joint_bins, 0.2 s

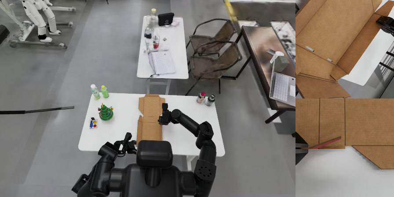R joints -63 -23 83 -63 -129 42 -53, 513 -91 48, 17 8 -98, 1 -100 -8, 3. L joints 14 31 -18 -107 20 32 -46, 302 75 32, 18 -86 -48, -80 -41 43, 102. Camera -103 28 1376, 55 1 -84, 3 -100 1

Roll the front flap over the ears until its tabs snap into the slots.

126 138 131 133 126 125 111 0 112 134 116 136 120 123 110 230
